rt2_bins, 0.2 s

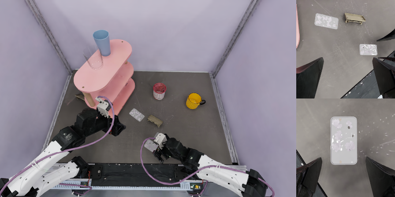R 122 -117 39, 41 65 -64, 84 -55 -1, 80. L 204 108 227, 60 -62 -50, -53 -78 34, 88. Camera -108 -36 973, 53 -1 -85, 1 -100 2

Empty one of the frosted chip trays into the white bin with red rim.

0 128 131 121 128 128 129 26 128 128 128 128 128 128 2
